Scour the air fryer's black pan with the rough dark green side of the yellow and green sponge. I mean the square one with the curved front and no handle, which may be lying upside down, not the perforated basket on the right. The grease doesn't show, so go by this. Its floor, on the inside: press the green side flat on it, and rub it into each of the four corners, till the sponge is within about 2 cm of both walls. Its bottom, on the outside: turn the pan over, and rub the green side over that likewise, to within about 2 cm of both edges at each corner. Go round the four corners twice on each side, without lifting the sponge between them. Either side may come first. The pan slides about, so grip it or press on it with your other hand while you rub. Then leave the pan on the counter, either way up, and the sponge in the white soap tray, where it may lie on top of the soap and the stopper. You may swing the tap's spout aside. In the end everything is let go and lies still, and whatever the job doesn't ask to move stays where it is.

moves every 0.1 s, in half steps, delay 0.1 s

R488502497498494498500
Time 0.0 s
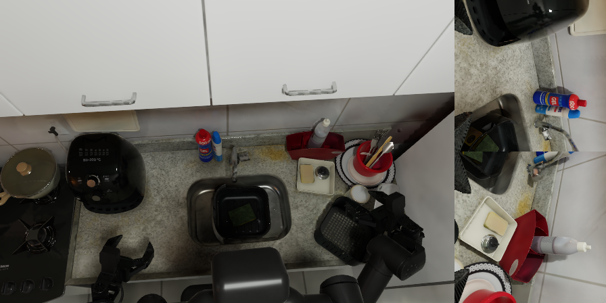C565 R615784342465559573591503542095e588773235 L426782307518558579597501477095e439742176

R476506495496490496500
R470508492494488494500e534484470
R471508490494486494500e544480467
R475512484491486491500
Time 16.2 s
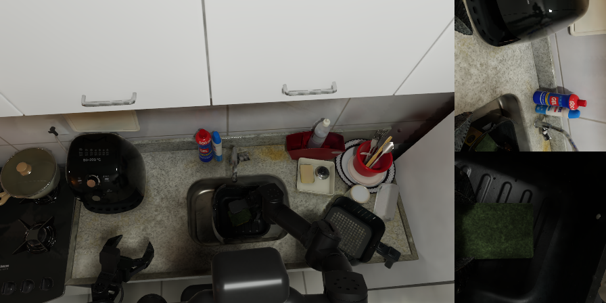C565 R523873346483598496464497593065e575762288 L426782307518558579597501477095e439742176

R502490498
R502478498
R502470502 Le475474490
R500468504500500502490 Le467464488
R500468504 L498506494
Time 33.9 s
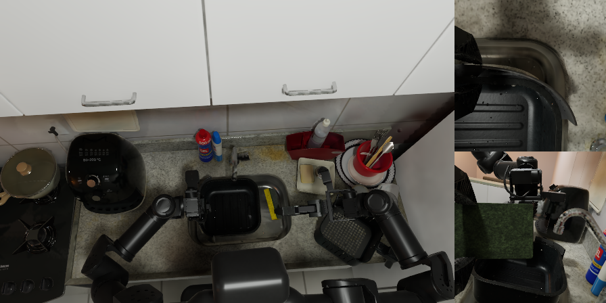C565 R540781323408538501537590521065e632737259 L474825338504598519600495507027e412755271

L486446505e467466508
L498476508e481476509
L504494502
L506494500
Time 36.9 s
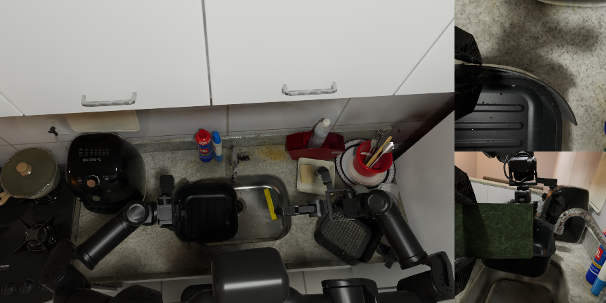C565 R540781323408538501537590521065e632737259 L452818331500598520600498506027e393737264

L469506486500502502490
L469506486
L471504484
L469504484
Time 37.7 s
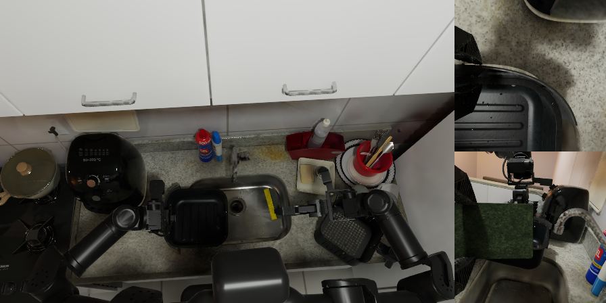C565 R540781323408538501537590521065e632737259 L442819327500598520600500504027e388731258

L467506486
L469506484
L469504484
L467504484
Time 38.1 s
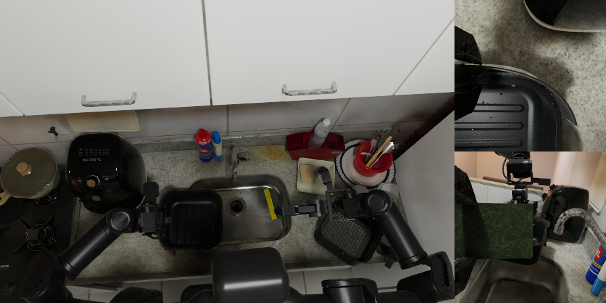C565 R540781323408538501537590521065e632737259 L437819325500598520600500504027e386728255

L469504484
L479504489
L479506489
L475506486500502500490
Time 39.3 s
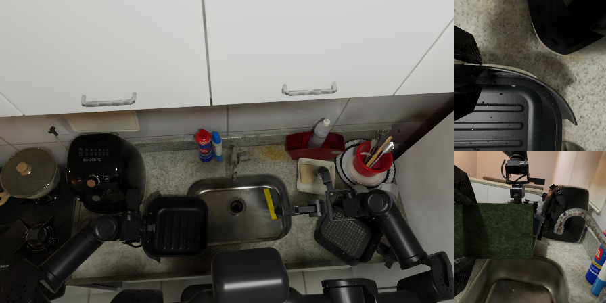C565 R540781323408538501537590521065e632737259 L423820319500598520600499502027e382717248

L481510489
L481510489
L481508489
L483508491
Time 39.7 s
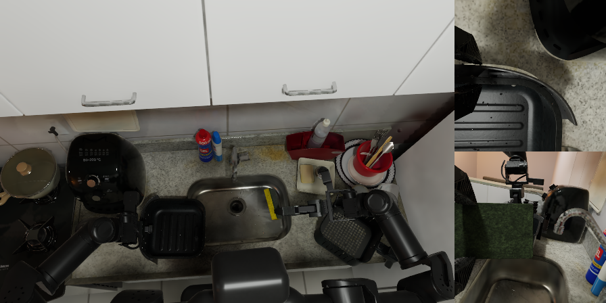C565 R540781323408538501537590521065e632737259 L420821318500598520600499502027e381716247

L484508493
L485508491
L485508491
L487506491
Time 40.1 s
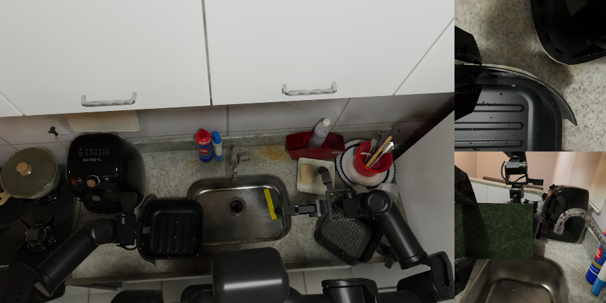C565 R540781323408538501537590521065e632737259 L418822317500598520600500502027e381715246

L490510493
L492512496
L494514494
L496514494
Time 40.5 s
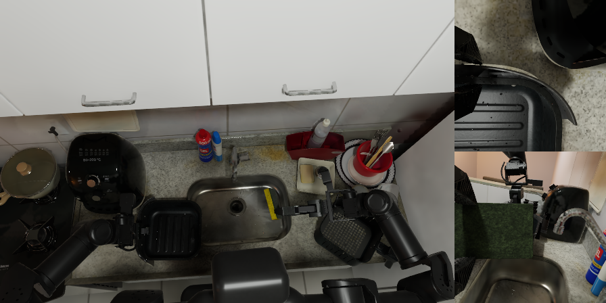C565 R540781323408538501537590521065e632737259 L417823317500598520600500502027e381714246

L494516494
L494516496
L496514496
L498508496
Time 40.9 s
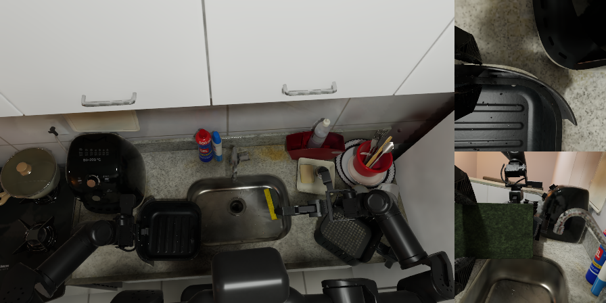C565 R540781323408538501537590521065e632737259 L416825316500598520600500502027e381715246

L498506496
L498504496
L498504496
L496504496
L498504496
hold
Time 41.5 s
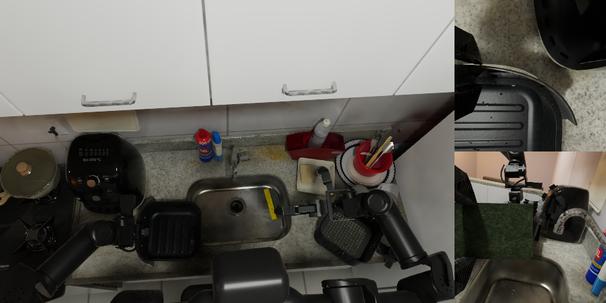C565 R540781323408538501537590521065e632737259 L416826316500598519600500502027e381716246

hold
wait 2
L500504500
L500506500
L498508500
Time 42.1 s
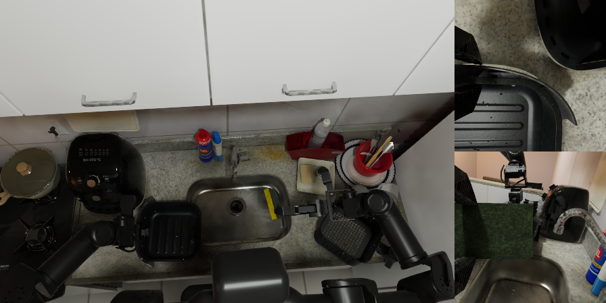C565 R540781323408538501537590521065e632737259 L416826316499598519600500502027e381716246

L500510500
L500510500500502500490
L502510500
L498510498
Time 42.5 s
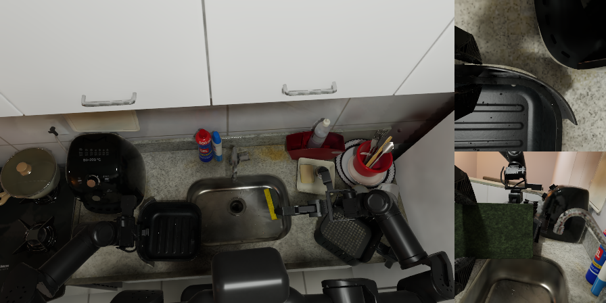C565 R540781323408538501537590521065e632737259 L416828316500598520600500502027e381717247

L498510496
L500500500
L500500500
hold
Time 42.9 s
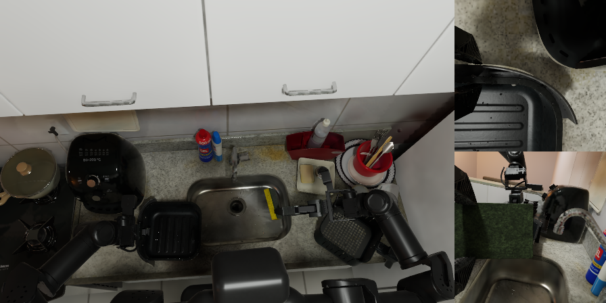C565 R540781323408538501537590521065e632737259 L417828317500598520600500502027e381717247

hold
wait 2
L498502498502500500534
L498502498502500500534
L498502496500500500530
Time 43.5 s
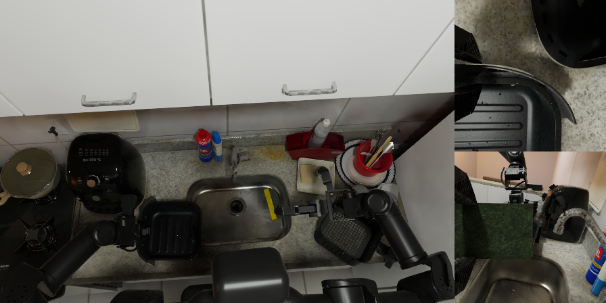C565 R540781323408538501537590521065e632737259 L417828317500598521600500502037e381718247

L500500496498500500514
hold
hold
hold
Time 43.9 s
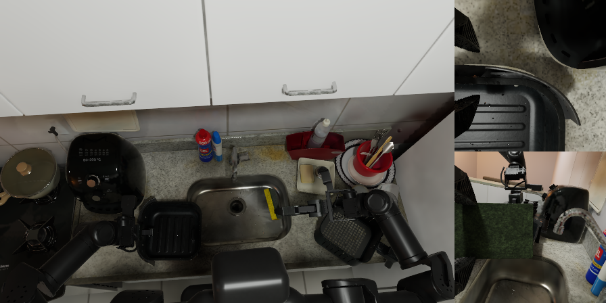C565 R540781323408538501537590521065e632737259 L416828316499598520600500502059e381717247

hold
L502488500
L502476496
L498468496
L496468494
Re508486498 L496470494
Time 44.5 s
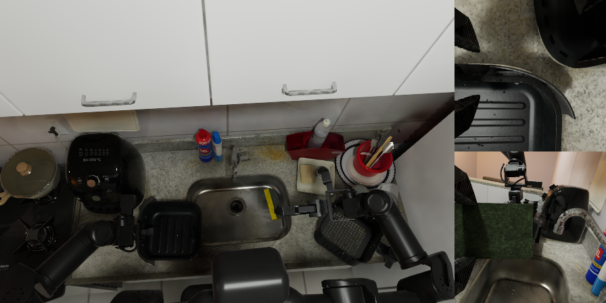C565 R540781323408538501537590521065e632737259 L417824316500598520600500502059e381714246

Re508486498 L498470494
L498468494
L498474496
L500476496500500498509
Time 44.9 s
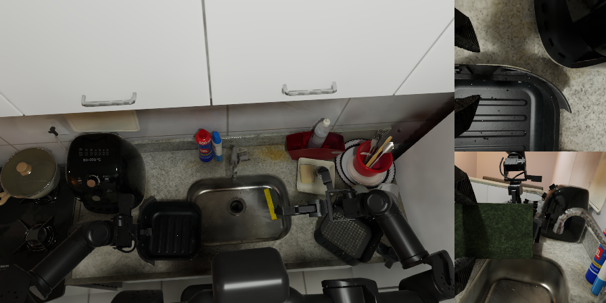C565 R541781323408538501537590521065e633736259 L417818315500598520600500502059e380710244

L504474492500500496509
L502470492500500496507
L504468494500500496500
L504468496500500494500
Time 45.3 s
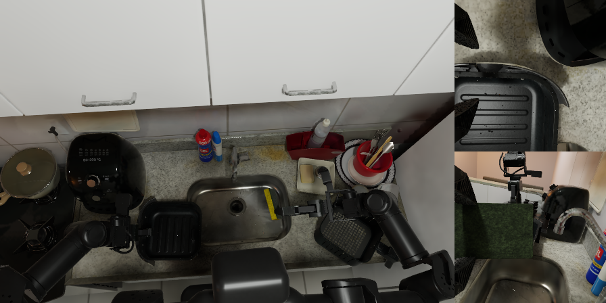C565 R540781323408538501537590521065e633736259 L418813313503598520600497502067e380706242

L504472494
R488498497498502502490e502496498 L506474492500502492508
R478498495498502504490e498502500 L516476493499502486508
R475502490496500504490 L514476493499500486506
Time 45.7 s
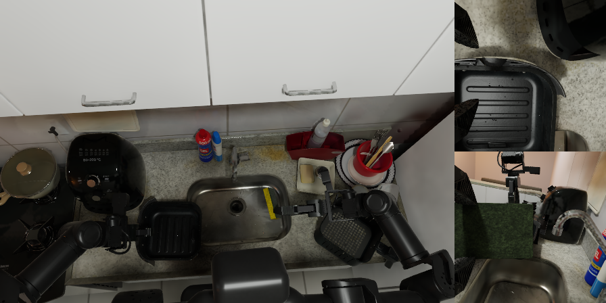C565 R539780323407537501537591520065e633736259 L420808312509598520600490501071e379701240

R473502490496498506490 L514476493499498486500
R480502495 L508482495499500490500
R480502497498500504490 L510484495499500488507
R476502495498500504490 L514482495499500484507
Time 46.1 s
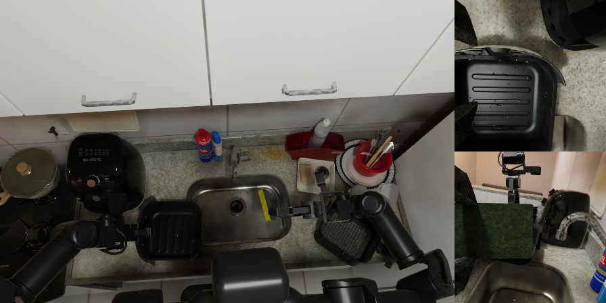C565 R535781322406534500534592518065e632738260 L424804311519596519598480501076e379697239

R470500492498500506490 L515480491499498484506
R470498492498500506490 L517480491497498484500
R480500495 L510488495499500490500
R480500493496500504490 L508488496499500490507
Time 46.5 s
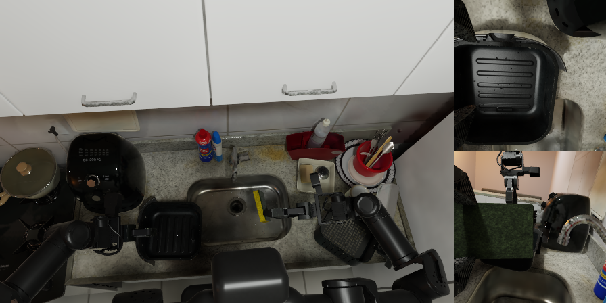C565 R530780321405531500531594517065e630740260 L428800310530594519595469502082e380695237

R476500493496500506490 L514484493499500484507
R470500492498498506490 L517480491499500482506e502478496
R470500494498498506490 L515482491497498484500e502478496
R480500497 L506490492499498490500
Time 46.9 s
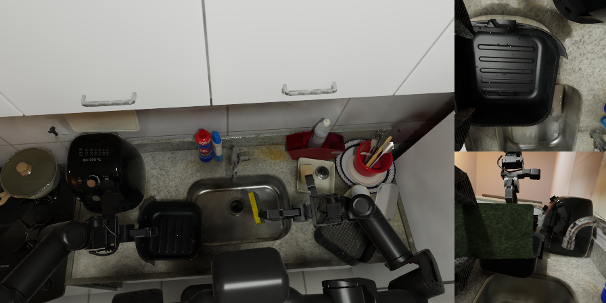C565 R525780319404528498528595515065e628743260 L432796309541589518591458502089e380692236

R480500497498500504490 L508492493499500490500
R476500497498500506490 L515488491497500484500
R468500492496500506490 L519484491497500482500
R470500494496500506490 L516484495499498484500
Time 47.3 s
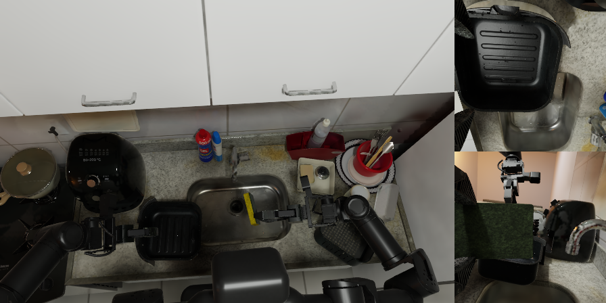C565 R521780318403525498525596514065e626746260 L435794308550585518586449502089e380691236

R470498494498500506490 L516486497499498482500
R470500494498500506490 L516490499499498482500
R468500492496500506490 L516492501499500482500
R468500492496500506490 L520492499501500482500
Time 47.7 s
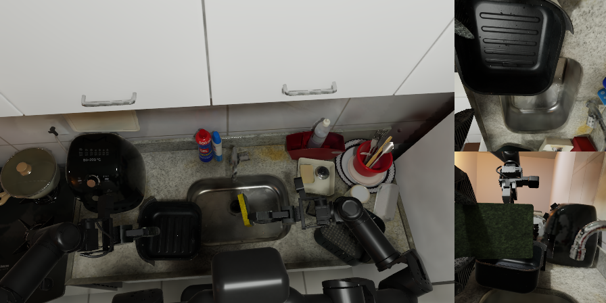C565 R515780317402521497521597511065e623749261 L439791308561577518578438503089e380691236

R470500492498500506490 L518492501501498482500
R470500492498500506490 L518494501499498482500
R468500492496498506490 L518494505501498480500
R468500492496498506490 L520496503501500482500
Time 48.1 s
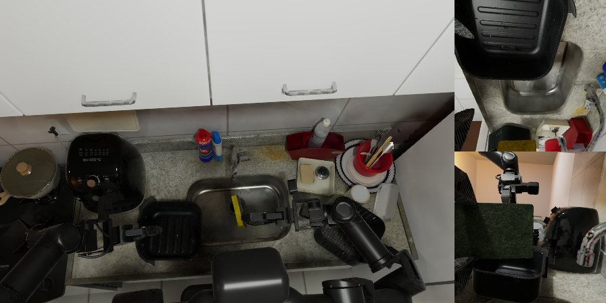C565 R509780316402518497517598509065e621752261 L444788308571568519569427502089e380693236

R470498494498500506490 L518498501499498482500
R470500494498500506490 L520496501499498480500
R469502490496498506490 L518498501499498482500
R470502492496500506490 L518496503499500482500
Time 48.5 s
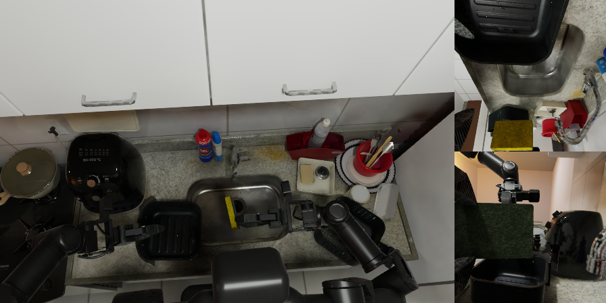C565 R503779314401513496513599507065e617755261 L448787309580557520558419502089e380696238

R470500494496500506490 L518496503501500482500
R470502492496500506490 L520496501501498482500
R468502492496500506490 L520496501499498480500
R470500494 L520496501499498482500
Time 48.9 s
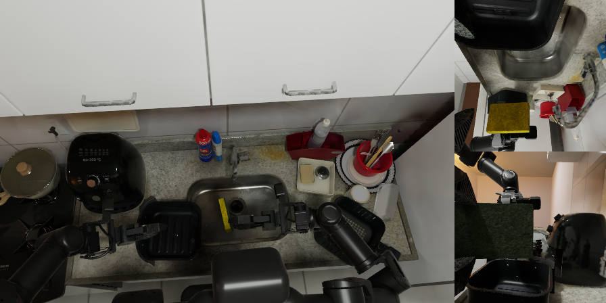C565 R498779313401509495509599505065e614758261 L452785310586545521546411501089e379700239

R470502492498498504490 L518498501499498482500
R471500490498498506490 L520496501499500480500
R470500492496500506490 L518498501499500482500
R472500494496500506490 L516498501499498484500
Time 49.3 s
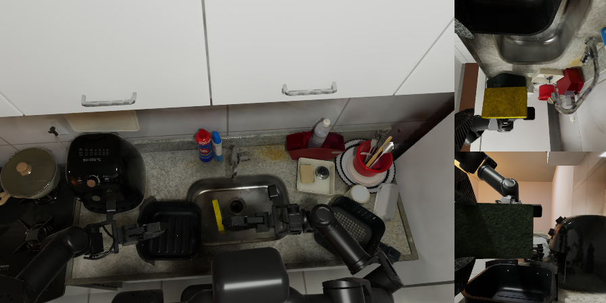C565 R492779312400506494506600503065e610761261 L456783311592533522534406501089e379705241

R482502495 L510500499499498490500
R484502495 L510500499499500490500
R482500497498500504490 L512498501501500488500
R480500495 L514500501501500488500
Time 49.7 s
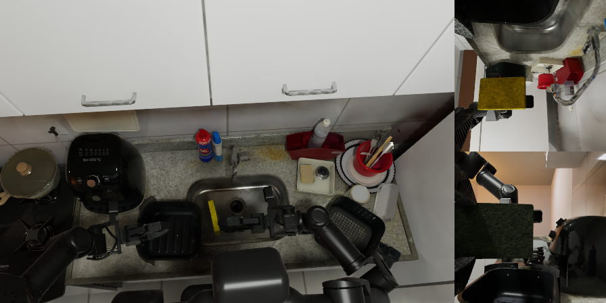C565 R488779311400503494503600501065e607762261 L459782312594525523525403501089e380708242

R482502495 L512500501499498490500
R484502497498500502490 L510498501499498490500
R484502497 L508498500498500492500
R486502497498500504490 L508502500500500492500
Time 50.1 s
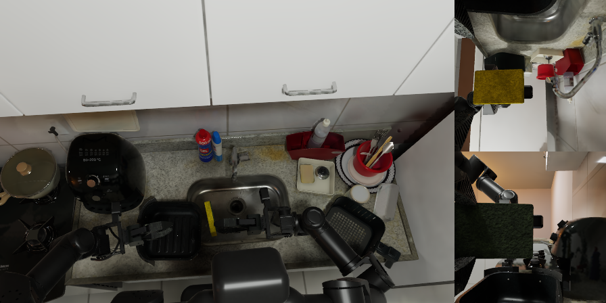C565 R485779310400501494501600500065e605764261 L461781312596518523518402500089e380711243

R488500499 L506500500500500492500
R492502498 L504502498
R496502500 L504500498498500496500
L508500498498500494500
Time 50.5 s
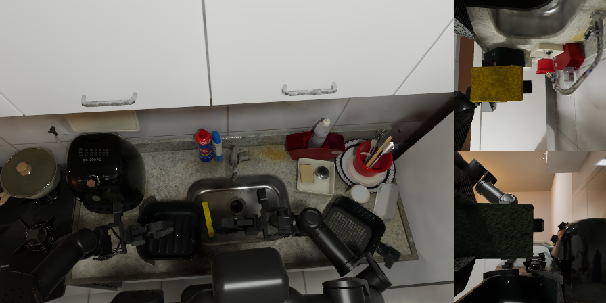C565 R484778310400500494500600499065e604765261 L462781313596513523514401500089e380714244

L510500499498500492500
L508500498498500492500
L508500500498498492500
L508500500498498492500
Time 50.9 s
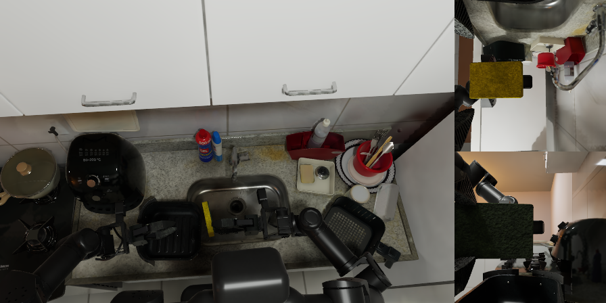C565 R483778310400500494500600499065e604765261 L464780313597508523508400500089e381716245

L508500498500500492500
L508500500500500492500
L508500500498500492500
L506500500498500494500
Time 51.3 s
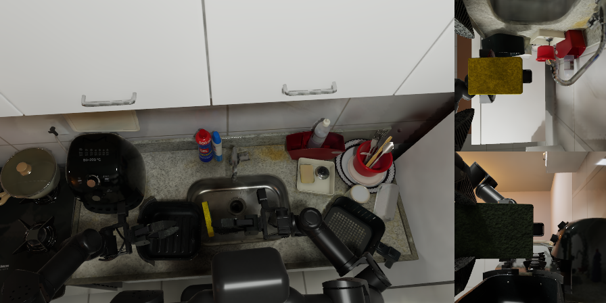C565 R483779310400500494500600499065e604765261 L465779313597502524503400499089e381718245

L504502498
L502502496
L500502496
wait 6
L512500503
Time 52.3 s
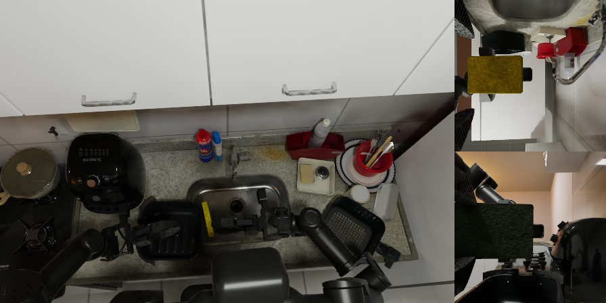C565 R483779310400500494500600499065e604765261 L466779313597501524501400500089e382720246

L524500505
L532500508
L532498508
L527498510
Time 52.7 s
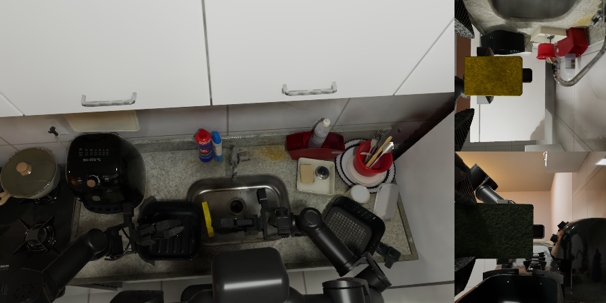C565 R483779310400500494500600499065e604765261 L470780314597501524501400500089e382721246

L527496510
L529496512
L529496510
L527496510
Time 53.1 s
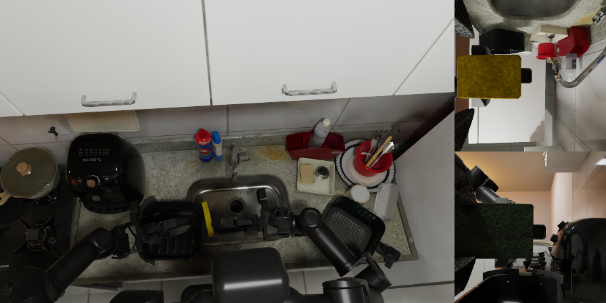C565 R483779310400500494500600499065e604765261 L476780315597501524501400501089e383723247

L525496510
L517494509
L516494507
L515496509
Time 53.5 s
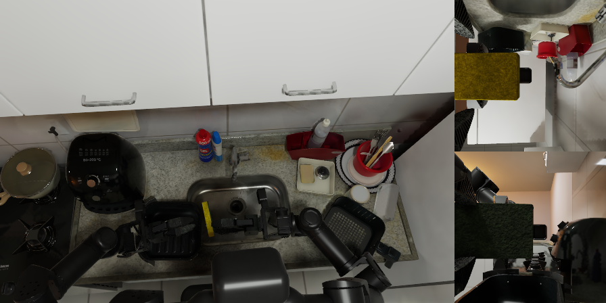C565 R483779310400500494500600499065e604765261 L480780316597501524501400500089e384725248

L518496507
L516496507
L516496507
L514496507
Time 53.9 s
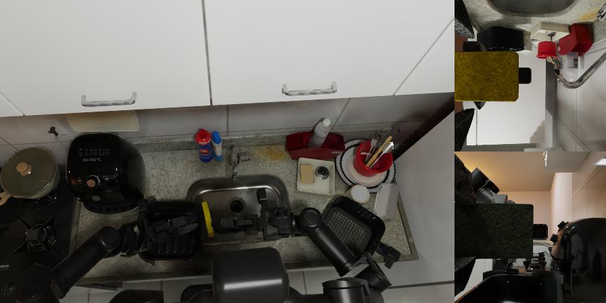C565 R483779310400500494500600499065e604765261 L482780316597501524501400500089e384726249

L512496507
L510496507
L512496507
L511496509
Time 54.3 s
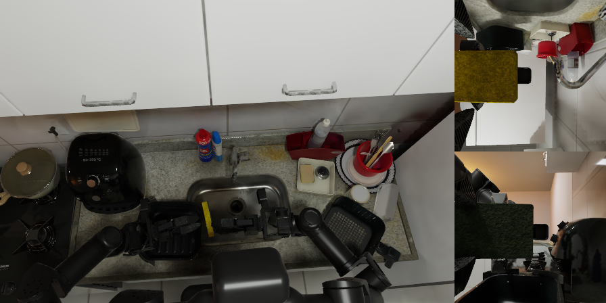C565 R483779310400500494500600499065e604765261 L484780317597501524501400500089e384727249

L512496507
L512496507
L512498507
L512496507
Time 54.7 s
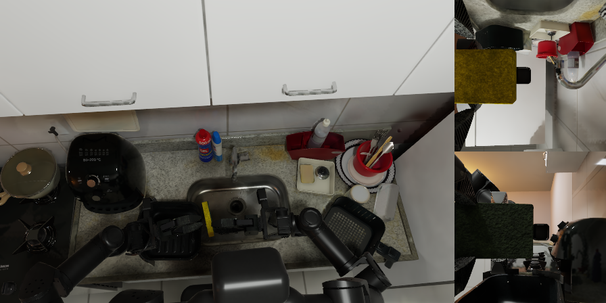C565 R483779310400500494500600499065e604765261 L486780317597501524501400500089e385728249

L512496507
L512496507
L508496506
L504496506502498498464
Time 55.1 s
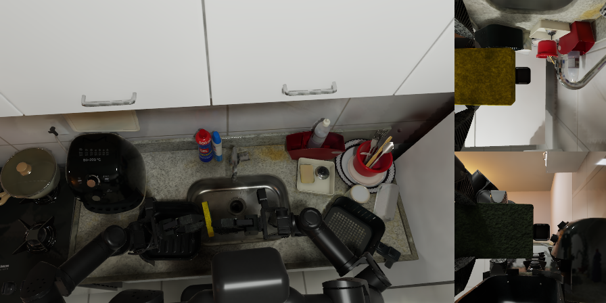C565 R483779310400500494500600499065e604765261 L488780318597501524501400500089e385729250

L502498504502498500464
L502498500500500500469
L502500500500502500485
R498496498 L504498500500502500490
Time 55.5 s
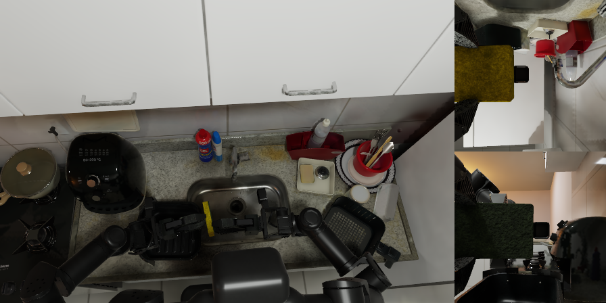C565 R484779310400500494500600499065e604765261 L488779319597501525501400500065e385729250

R498496498 L504498500500500500490
R498496498 L504498500500500500490
R498498498 L504498498
R498498496
